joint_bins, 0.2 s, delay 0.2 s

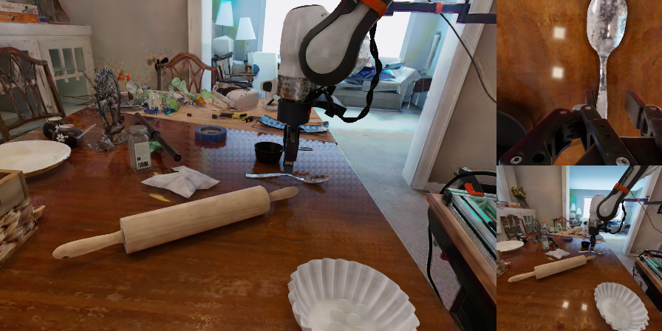R joints -6 17 -10 -134 5 151 -28, 489 -154 43, -2 -1 -100, -10 99 0, 36. Camera 477 516 339, 15 -90 -42, -98 -19 7

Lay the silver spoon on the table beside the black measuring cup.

127 128 129 128 128 128 128 103
